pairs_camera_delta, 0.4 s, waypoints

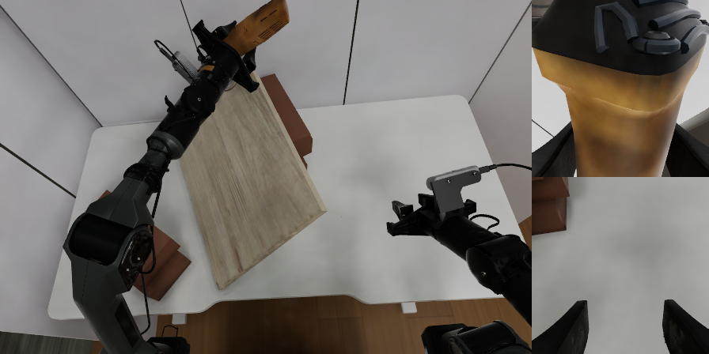R 289 52 679, -16 -28 95, 96 -25 9, 50. L -52 -288 705, 34 -77 54, -65 -61 -46, 55. Camera 859, -10 -47 -88

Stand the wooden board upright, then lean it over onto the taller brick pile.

R: position x=-2 y=-26 z=-20 rotation rx=+6.3 ry=-0.3 rz=-1.1 grip=+1 | L: rotation rx=+0.1 ry=-0.1 rz=+0.1 grip=-40
